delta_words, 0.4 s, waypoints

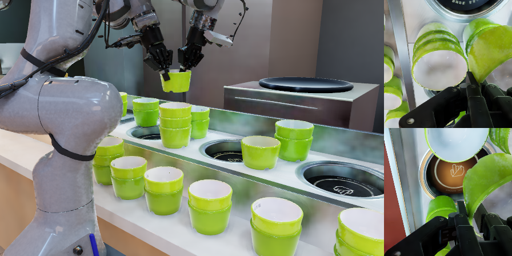R -30 117 1187, -36 93 8, -58 -15 -80, 17. L -86 122 1101, 36 93 -7, 58 -16 80, 6. Camera 345, 0 27 96, 100 0 0

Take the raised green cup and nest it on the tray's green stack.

R right 18 up 39 near 8 tipaway 0 open 22 L close 6
